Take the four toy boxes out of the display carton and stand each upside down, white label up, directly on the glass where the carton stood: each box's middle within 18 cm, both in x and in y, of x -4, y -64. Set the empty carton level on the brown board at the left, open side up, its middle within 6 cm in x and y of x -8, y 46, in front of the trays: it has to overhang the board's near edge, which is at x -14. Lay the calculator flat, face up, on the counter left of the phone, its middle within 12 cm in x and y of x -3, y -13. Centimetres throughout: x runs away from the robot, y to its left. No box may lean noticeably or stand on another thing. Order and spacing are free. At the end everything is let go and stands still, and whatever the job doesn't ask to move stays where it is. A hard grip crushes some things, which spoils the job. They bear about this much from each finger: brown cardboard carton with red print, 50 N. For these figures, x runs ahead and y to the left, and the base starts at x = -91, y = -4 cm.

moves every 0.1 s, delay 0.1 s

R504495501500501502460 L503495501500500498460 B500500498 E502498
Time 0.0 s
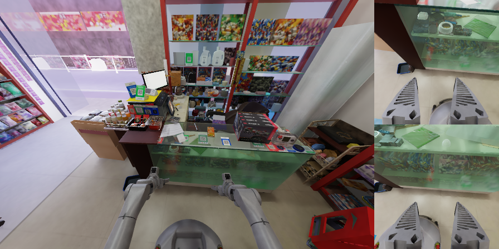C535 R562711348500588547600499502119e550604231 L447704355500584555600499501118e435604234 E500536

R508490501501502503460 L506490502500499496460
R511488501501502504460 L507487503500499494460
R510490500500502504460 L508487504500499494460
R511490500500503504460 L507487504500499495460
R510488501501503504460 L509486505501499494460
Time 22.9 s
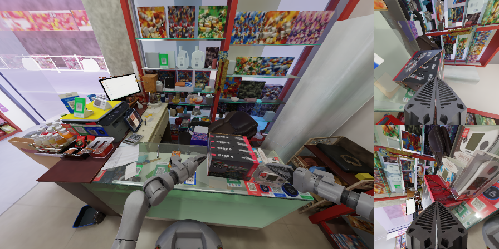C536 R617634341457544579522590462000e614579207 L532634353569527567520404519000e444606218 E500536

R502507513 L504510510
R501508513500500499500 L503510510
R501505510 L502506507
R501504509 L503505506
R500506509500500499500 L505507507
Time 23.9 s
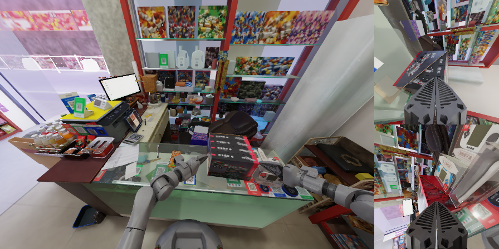C536 R616642349457546578523589460000e615582215 L535642359568529567521404520000e446607225 E500536

R500504507 L503504505
R501503506 L503503505
R501502506 L503502504
R501501504 L502501503e496500503
R499499503 L503500502e496500502
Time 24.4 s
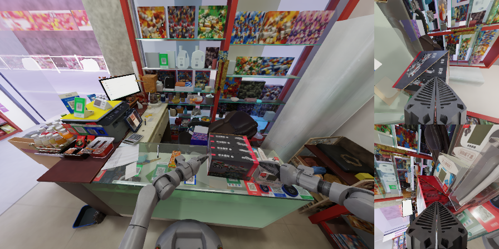C536 R616644351457546577523589460000e615583217 L536644360568529567521404520000e446608227 E500536

R497499502 L502500501
R496500502 L503499501
R496501501 L503499501
R497500501 L504499501
R497500501 L503499501
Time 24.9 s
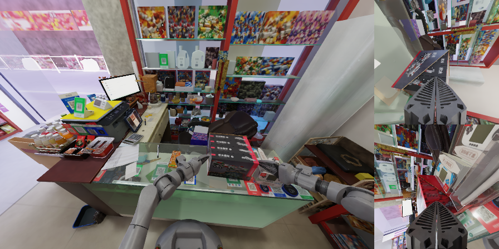C536 R614644352457546578523589460000e615584217 L538644360568529567521404520000e446608228 E500536

R497500501 L503499501
R498500500 L502500501
R498499500 L502500500
R497499500 L503500500
R497500500 L503499500
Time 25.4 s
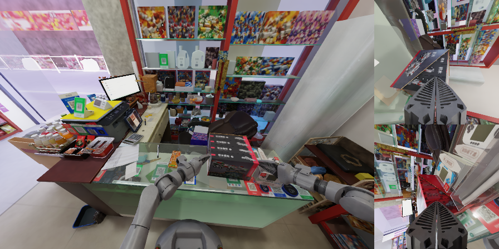C536 R613644352457546578523589460000e615584217 L539644360568529567521404520000e446608228 E500536

R497500500 L503499500
R496500500 L503500500
R496500499 L504500499
R496500499 L504500499
R495500499 L504500498
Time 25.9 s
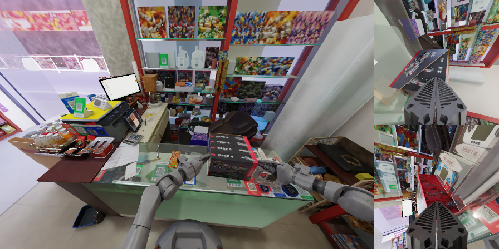C536 R613644353458546578523589460000e614584217 L539644360568528567521404520000e447608228 E500536

R495500499 L504500498
R496500499 L504500498
R496500498 L504500498e496500501
R496500498 L504500498e496500501
R496500498 L503500497
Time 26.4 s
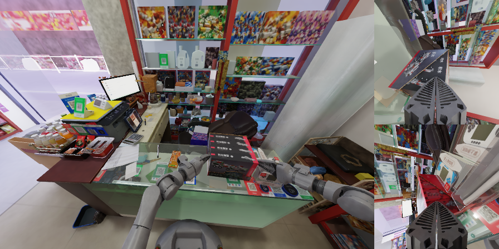C536 R613644353458546578523589460000e614584216 L540644361568528568521404520000e446608228 E500536

R496500498 L503500497
R496500498 L503500498
R496500498 L503500498
R496500498 L503500498
R496500499 L504500498
R496500499 L504500498
R496500498 L503500498
R496500498 L503500498
R496499499 L503500498
R491499498499499500500 L499500501
R486500498 L494500505499503500500
R482500497500498500500 L492499507499505500500
R481500497 L492498508500506501500
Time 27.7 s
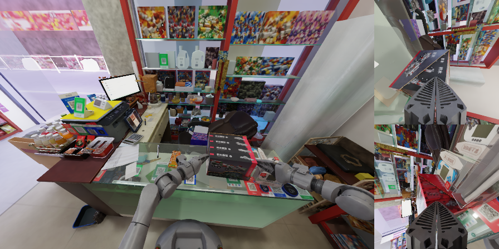C536 R608645353458547578524588459000e612585215 L536645362569529567521404520000e443609230 E500536

R483500497500497501500 L492498507500505501500
R482500495500497501500 L492498508500505501500
R481499495500496500500 L492497509499505501500
R479500494500496500500 L491497510499505501500
R480500494500497501500 L492497510500505501500
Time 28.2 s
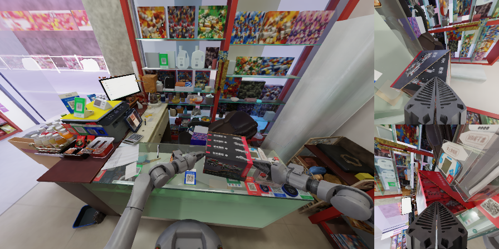C536 R602645352456547576525588460000e611586213 L530646366573532561524405520000e437609239 E500536

R482500494 L494497508500504501500
R482499494500497501500 L495496508500504501500
R481500494500496500500 L494496509499505501500
R480500493500495500500 L494496510499505501500
R479499493500495501500 L494496510500505501500
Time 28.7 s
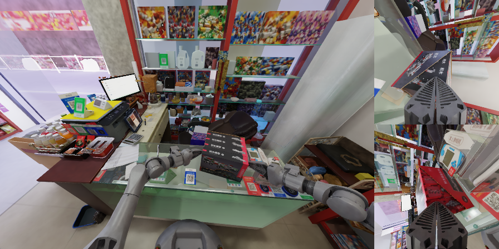C536 R595645350453547575527588461000e610586212 L526646371576535556528406521000e433607248 E500536

R480499493500495501500 L494496509500504501500
R480498493500495501500 L494495509500504501500
R480498494500495501500 L496495510499504501500
R479498494500495501500 L496495511499504501500
R478498493500495500500 L495495511500504502500
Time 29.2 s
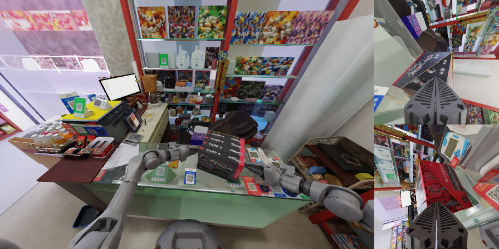C536 R589645348449547572529588462000e610586211 L522646376578538550532407521000e429605258 E500536

R480498494500495500500 L496495509500504501500
R480499494500495501500 L498495509500505501500
R480498494500494501500 L498495509499505501500
R479497495501494501500 L498494510499505501500
R480497496501495500500e497505503 L499494510500504501500
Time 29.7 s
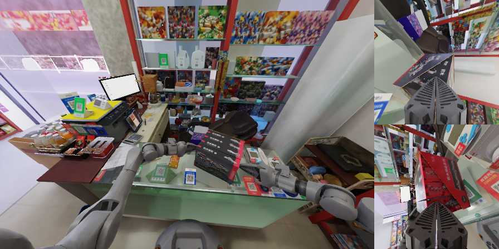C536 R581646346444548568531588464000e610586212 L518646381579541545536409521000e426600268 E500536

R482496496501495500500 L499494509500504501500
R482496495501495501500 L500495507500504501500e490485520
R482497493500496501500 L501494505500504501500e489485519
R480496492500496501500 L499494505500503501500
R480496491500495501500 L500495505500503500500
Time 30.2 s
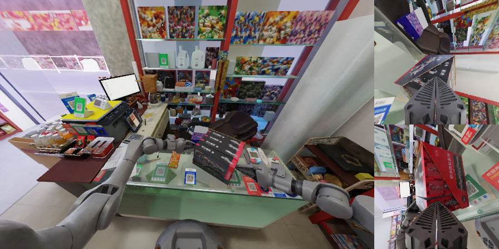C536 R574646344440548564534588466000e609587212 L517646385580544540540410520000e423594278 E500536

R483497492501496501500 L502495503500504500500
R484498491501496501500 L502495501500504500500
R483497490500496502500 L503495501500503501500
R483497489500496501500 L503496500500503501500
R484497489500497501500 L503496500500504500500e492485513
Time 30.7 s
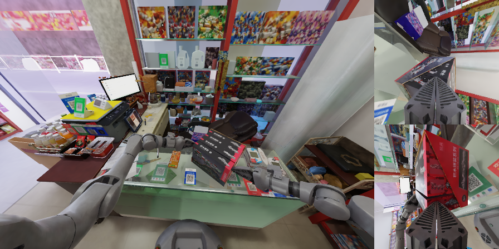C536 R568646340436547561535588468000e609586211 L516646387580546537542411519000e422590284 E500536

R485498490500497501500 L503496499500504500500e491484513
R484497491501496501500 L501495500500503501500
R483497490501495501500 L503495500500504501500
R483497489500495501500 L505496500500504500500
R483497489500495501500 L505496499500505501500
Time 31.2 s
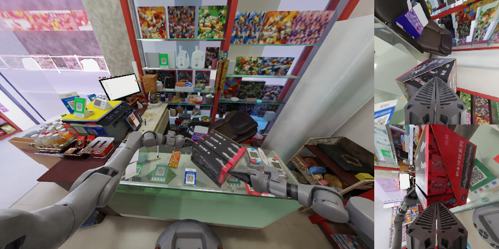C536 R562646336433548558537588470000e608586210 L516646389581548534545412518000e420584290 E500536

R484497490500496501500 L505496498499504501500e499483515
R485497490500496501500 L506495498499504501500e499483515
R484496490501495501500 L505495498500504500500
R484496490501495501500 L507495497500505500500
R484496490500495501500 L508495497500505501500
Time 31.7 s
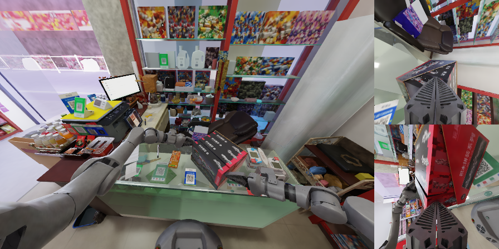C536 R556646331430548553539588473000e608586209 L517646389581550529547414516000e420578296 E500536

R486497491500496501500 L508495497500505501500
R494497492e497501497 L502496500500503500500
R501497492 L496496503499501499500
R506498492 L492497506
R511500494 L490499504498495498500
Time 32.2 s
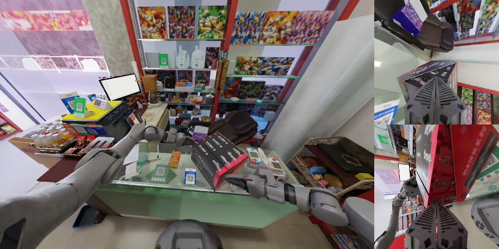C536 R552645327427547550539588474000e608586209 L516646390582551526549414516000e421573300 E500536

R515501496499502499500 L490500501497490497500
R517502498 L490508494496488497500e483529465
R511501498 L493510493497493498500e487515477
R511500501499502499500 L489509497498494499500
R513500504498503499500 L493503499498494498500
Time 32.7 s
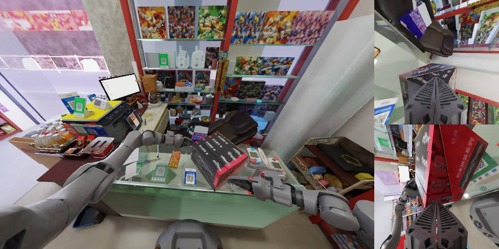C536 R558645326428548551539588473000e609584207 L513646390580549534542413525000e417581291 E500536

R516500507498503499500e509492503 L495504497497494498500
R518501508498503499500e510492504 L494503498497494498500
R518500508498503499500 L494503498498494498500
R518500508499503498500 L494503498498493498500
R513500506 L496502498498495499500
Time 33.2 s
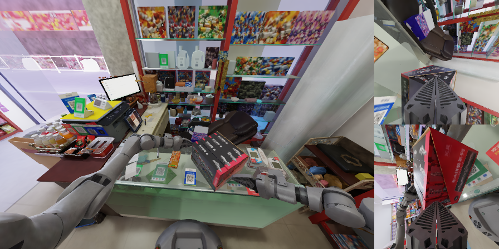C536 R564645328431550552539587468000e612582208 L511647389578547540536413532000e415586284 E500536

R512500506499502499500 L496502498498496499500
R514500507499503499500 L495501499498495498500
R517500510499503499500 L495502499498494498500
R517499510 L495502498498494498500
R517499510499502499500 L495502498498494498500
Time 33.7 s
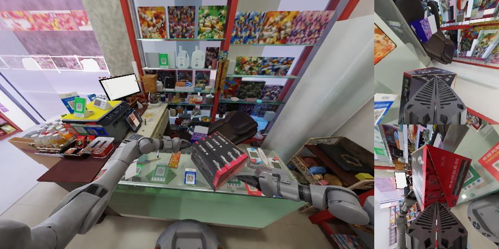C536 R570646330433552553538585465000e614581210 L509648388576547545531413538000e415591277 E500536

R514497509 L495502497497493498500
R510498507 L497501498498495498500
R510498507500501499500 L498501498499496498500
R511497508499502499500 L495501500498495498500
R514498509 L495501499498494498500
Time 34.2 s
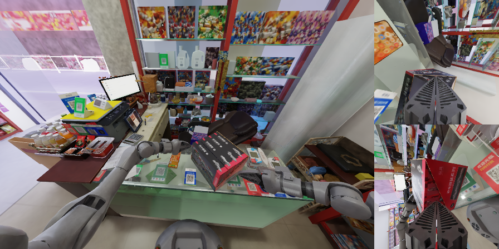C536 R575646333435553554538584463000e616580213 L507649387573547550525414543000e415595270 E500536

R517498512500502499500 L495501498498493498500
R515497511 L495502498498493498500
R513497509499502500500 L495503497497494497500
R508497506 L496502498498496498500
R510499507 L496501499498496499500
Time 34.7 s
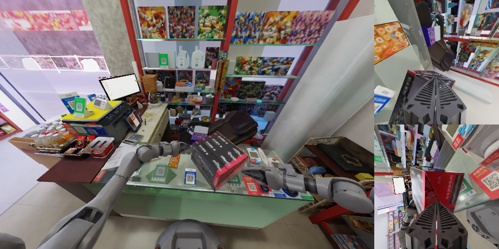C536 R582645337437555555538584460000e618578217 L505650386569546556518414549000e416598263 E500536

R513499509500501499500 L495501499498495498500
R514498510500501499500 L495502498498494498500
R513497509499502500500 L496502498498493498500
R513497509 L496503498498493498500
R513499509499501499500 L495504497498494498500
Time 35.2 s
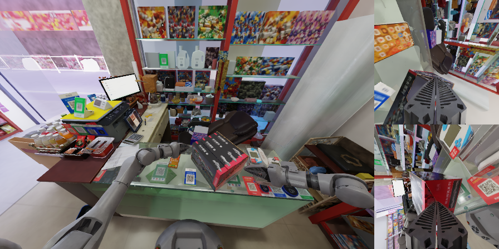C536 R588645341438556555537583458000e620577220 L504651386565546560511416553000e418601257 E500536

R509498507 L496503498498496499500
R509498506 L497503499498496499500
R511498507500501500500e507492507 L497503499498494499500
R514497509500502499500e508491508 L498504497498493498500
R515499509 L499505496498494498500
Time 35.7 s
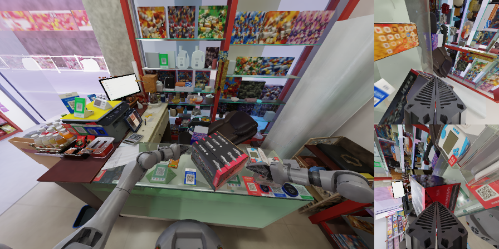C536 R593645344439557556537582457000e622576224 L503653385561546564504417556000e421603252 E500536

R515500509499502499500 L498505497498494498500
R515498510 L497504497498493498500
R509497507499501500500 L498502499499495499500
R509497507 L499503498499496499500
R512498508499501499500 L501503497498495498500
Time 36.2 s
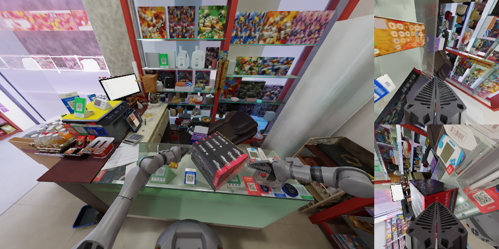C536 R598645347441558556536581454000e624573228 L503655383557547568496419559000e425605246 E500536

R514497510 L503505495498493498500
R514497510500502499500 L503506495498493498500
R514496511 L503506495497494498500
R514497510499502499500 L503505496497494498500
R510495508 L502503497499496499500
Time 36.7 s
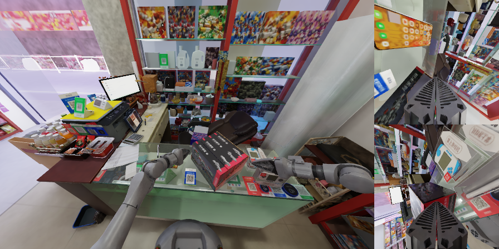C536 R605645351443560556536580452000e625572233 L504657381551548572488422561000e430607241 E500536

R506497510 L502504496499496499500
R503499513499501500500 L502505496498494498500
R504496518500502500500 L504505495498493497500
R506496519500503499500 L503505495498493498500
R506497518 L503506495498494498500
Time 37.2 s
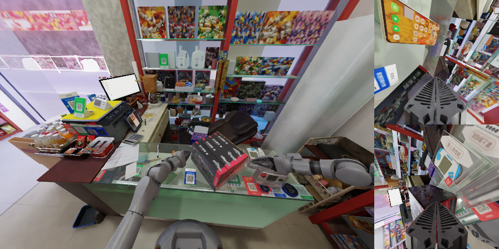C536 R606646355444561556535579449000e626572238 L506660379546548575480424562000e436608237 E500536

R505497516500502499500 L502504496498495498500
R505495512 L501503497498496499500
R502496511e496507504 L501502498499496499500
R499499509e495509504 L501503498499497499500
R496498509500501500500 L501503497499497499500
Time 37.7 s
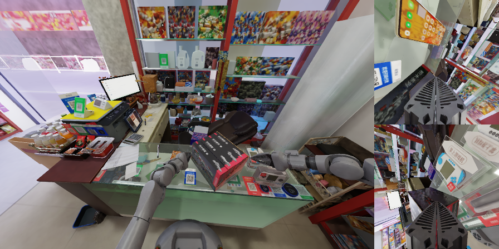C536 R607646360446562557535578448000e625573241 L508661378542549576473426562000e441609233 E500536

R496499508 L500503498499497500500
R498499508 L500503498499497500500
R498498508 L500501499499497499500
R499498508501502499500 L501501499499497499500
R499498507 L500501499
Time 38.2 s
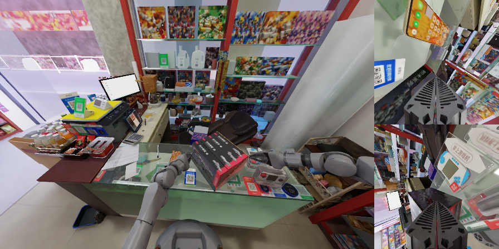C536 R605646363447563557535577447000e624574243 L509663377539550577470428562000e444609232 E500536

R499500504e496507502 L500501499500498500500
R499500504e495507504 L499501499500498500500
R498498505 L500501499499498499500
R499498504 L499501499
R499500503499500500500 L500501499
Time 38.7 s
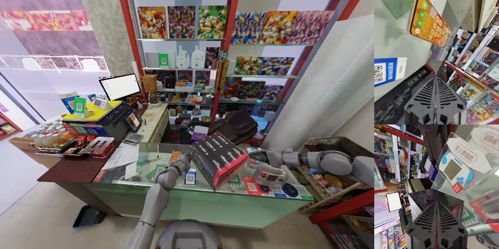C536 R604646365448563558535578447000e623576243 L509663376537550578467429562000e446609231 E500536

R500500503 L500501499500498500500
R501497505 L500501499
R500498504 L500502498
R500498504 L499502499499499500500
R501499504 L499502499
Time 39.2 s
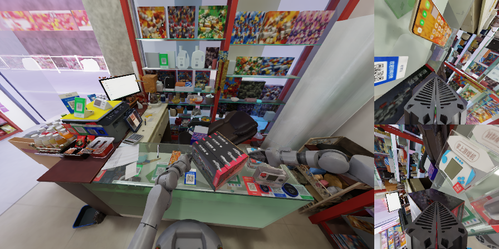C536 R603646366448563557535577446000e623576244 L509664376536550578466429561000e447609230 E500536

R501498504 L500502499499498500500
R501499504500502500500 L500502499
R500499504 Le497500501
R500499504 L499502499500499500500e496500501
R501499503 L498501500
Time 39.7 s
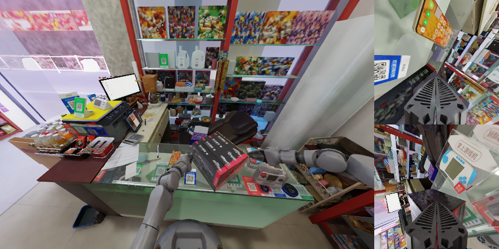C536 R603646367448564557534577446000e623577244 L510664375535551578465430562000e447609230 E500536

R501499503
R501499502
R502499502
R502499502
R502499501
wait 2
R496500499 L502499503
R492500497 L504499506
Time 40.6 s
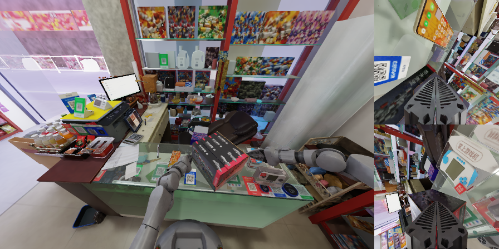C536 R603646368448563558534577446000e623577244 L510665375535551579464430561000e447609230 E500536

R489500495 L505499508
R489501493500501500500 L505498508500501500500
R489501493 L505498508
R489504492 L506499508
R493502491499502501500 L507499509500504500500
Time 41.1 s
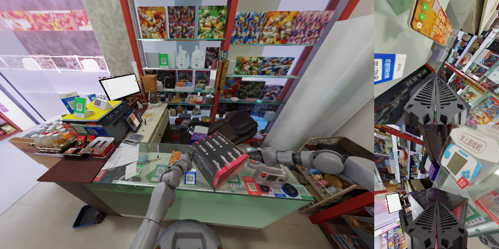C536 R598646366449563558534577446000e623577239 L512665378535551578465430562000e447609234 E500536

R497500489499505501500 L507498512500506500500
R498503486498505502500 L506497513500508500500
R496506484498504502500 L506497513501508500500
R496505484498504502500 L506496512501508500500
R495504485498504502500 L506497512501508500500
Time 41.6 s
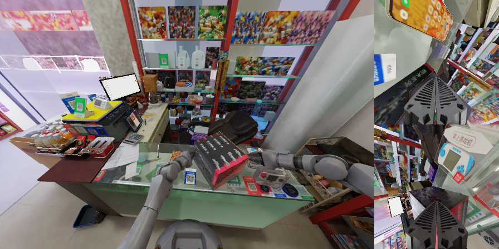C536 R599644362453563562527577443000e623577230 L516665384543552574471430566000e445608243 E500536

R495504485498504502500 L507496512501508500500
R495503486499504502500 L507496512501508500500
R494503486499505502500 L507496512501508500500
R494503486499505502500 L507496512501508500500
R494503487499504502500 L508496511501508500500
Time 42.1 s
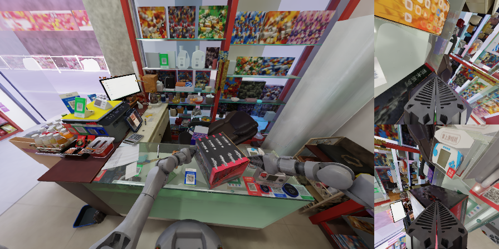C536 R598645357456562565519577439000e620578221 L519665389552552568480430569000e441607253 E500536

R495503487499504502500 L508496511501507500500
R495502487499504502500 L508496510500507500500
R495502488499504502500 L509496510500508500500
R494502488499504501500e487506483 L509496510501508500500
R494501488500504501500e486506483 L510496510501508500500
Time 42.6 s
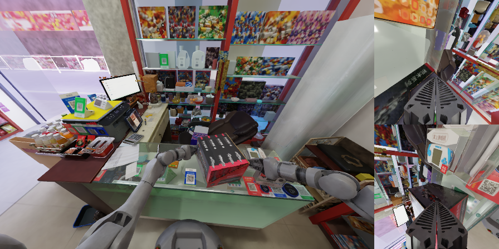C536 R596645352460562568512577437000e616580212 L522665394561552560489431571000e438603266 E500536

R494500489500504502500 L511495510501508500500
R494500490500504502500 L511495510501508500500
R494500490500505502500 L511495509501508500500
R494500490500505502500 L511495509501508500500
R493500491500505502500 L511494509501508500500
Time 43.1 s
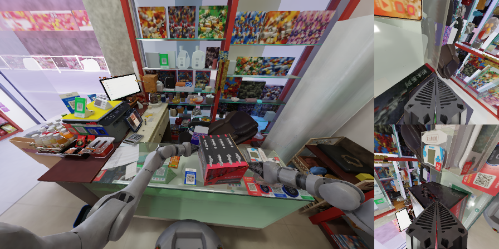C536 R595646348464561571504577436000e611582205 L526665398567552553497431572000e436598278 E500536

R493500491500505501500 L512494509501508499500
R499501497499502500500 L507494506501505499500
R504503504499499501500 L503494503
R509503509499497500500 L501495500
R509502510500497500500 L500496498
